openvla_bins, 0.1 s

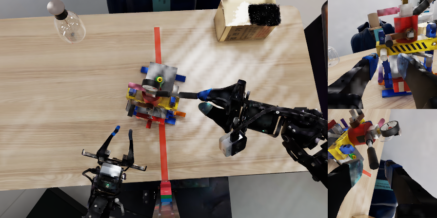R 80 -18 503, -86 -28 42, -17 -62 -77, 28. L -103 54 594, 28 -96 4, 95 29 11, 26. Camera 750, 1 -22 -98

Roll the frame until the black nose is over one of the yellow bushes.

127 128 128 132 137 124 76 128 128 128 128 128 128 73
